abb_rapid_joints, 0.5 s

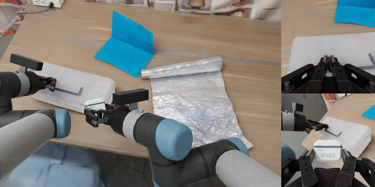R joints -156 -87 138 -192 -60 14, 345 190 229, 41 74 -54, 56 -67 -50, 57. L joints -170 -84 138 -180 -104 18, 474 407 132, 60 -14 -78, -22 -98 1, 7. Camera 45 25 873, 50 7 -86, 15 -99 0
T_ROB_R: MoveAbsJ [-155.8,-87.4,138.3,-192.5,-59.6,14.2], vmax, fine, tool0;
T_ROB_R: g_MoveTo 57.2;
T_ROB_L: MoveAbsJ [-170.0,-84.1,138.3,-180.2,-104.2,17.6], vmax, fine, tool0;
T_ROB_L: g_MoveTo 7.5;

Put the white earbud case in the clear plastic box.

T_ROB_R: g_MoveTo 17.3;
T_ROB_L: MoveAbsJ [-173.3,-88.0,125.3,-148.1,-98.6,16.9], vmax, fine, tool0;
T_ROB_L: g_MoveTo 0.2;
